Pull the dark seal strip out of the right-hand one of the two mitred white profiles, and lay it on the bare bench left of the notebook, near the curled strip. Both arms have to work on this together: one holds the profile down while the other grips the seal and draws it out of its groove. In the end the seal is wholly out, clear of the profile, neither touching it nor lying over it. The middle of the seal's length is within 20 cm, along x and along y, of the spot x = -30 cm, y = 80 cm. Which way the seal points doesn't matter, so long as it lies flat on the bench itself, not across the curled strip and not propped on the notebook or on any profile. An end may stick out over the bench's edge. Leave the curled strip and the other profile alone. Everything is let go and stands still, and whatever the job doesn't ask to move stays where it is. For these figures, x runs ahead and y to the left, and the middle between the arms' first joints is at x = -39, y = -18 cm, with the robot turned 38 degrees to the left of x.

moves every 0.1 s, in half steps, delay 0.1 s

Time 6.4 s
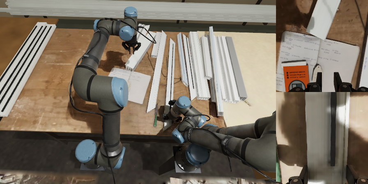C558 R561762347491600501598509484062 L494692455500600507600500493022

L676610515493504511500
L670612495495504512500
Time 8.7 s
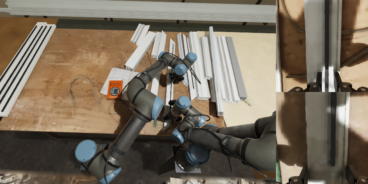C558 R561762347491600501598509484062 L578757436478598503596522485022

L496502504
L496504502
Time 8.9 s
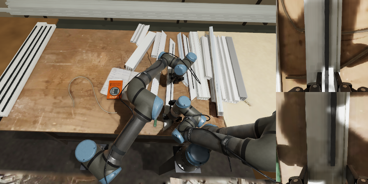C558 R561762347491600501598509484062 L578757436478598503596522485022

L496502502
L496504502
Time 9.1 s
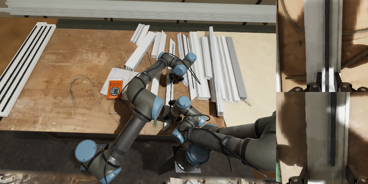C558 R561762347491600501598509484062 L578758436478598503596522485022

L496502502
L498500504
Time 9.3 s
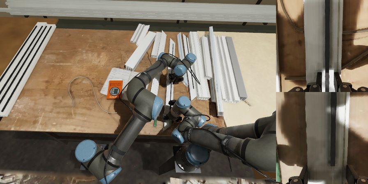C558 R561762347491600501598509484062 L578758436478598503596522485022

L496500502
L498500504
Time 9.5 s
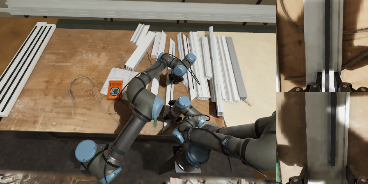C558 R561762347491600501598509484062 L578758436478598503596522485022

L496504502
L498502504
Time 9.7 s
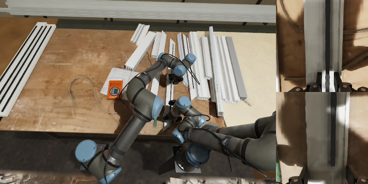C558 R561762347491600501598509484062 L578759436478598503596522485022

L496506502
L496504502
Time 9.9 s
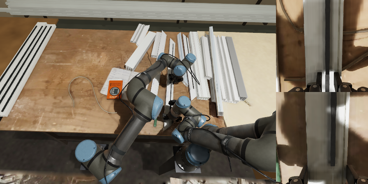C558 R561762347491600501598509484062 L578759436478598503596522485022

L496504502
hold
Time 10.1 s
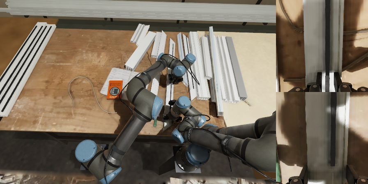C558 R561762347491600501598509484062 L577759436478598503596522485022

hold
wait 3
L498500500500500500478
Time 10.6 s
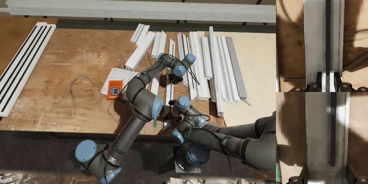C558 R561762347491600501598509484062 L577759436478598503596522485022

L498500500500500500478
L498500500500500500479
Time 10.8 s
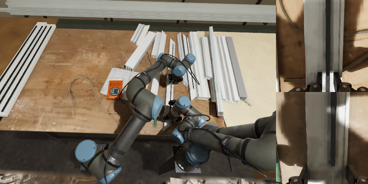C558 R561762347491600501598509484062 L577759436479598503596522485006

L498500500500500500494
L498500500500500500494
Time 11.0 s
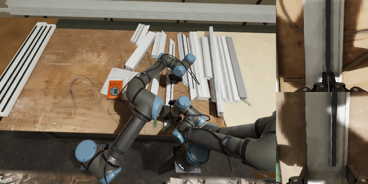C558 R561762347491600501598509484062 L577759436479598503596522485006

L498500500500500500494
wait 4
L501484512
L502468524
L491446541
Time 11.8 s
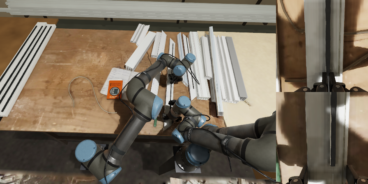C558 R561762347491600501598509484062 L577757438479598503596522485006

L477438546
L449426542500500498494
